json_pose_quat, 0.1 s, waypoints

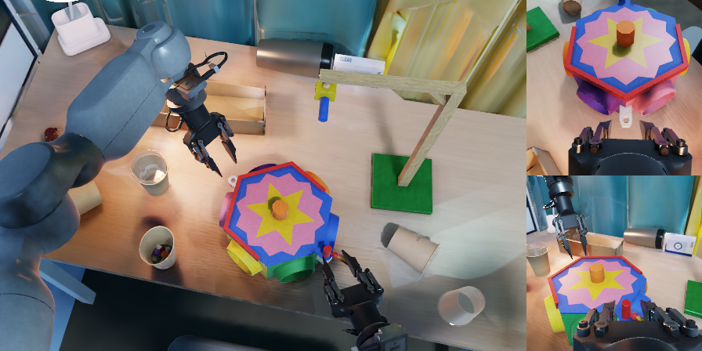R 396 -94 153, 78 41 -47, 46 -89 0, 38. L 565 146 98, -29 -43 -85, -83 55 0, 43. Camera 120 -13 1089, 40 7 -91, 18 -98 0
{"right": {"position": [0.396, -0.094, 0.153], "rotation": [0.121, -0.833, -0.205, -0.500], "gripper": 0.038}, "left": {"position": [0.565, 0.146, 0.098], "rotation": [0.238, 0.457, -0.848, 0.128], "gripper": 0.043}}

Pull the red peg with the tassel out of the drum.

{"right": {"rotation": [0.121, -0.836, -0.202, -0.495]}, "left": {"position": [0.566, 0.148, 0.098], "rotation": [0.237, 0.459, -0.847, 0.127], "gripper": 0.042}}
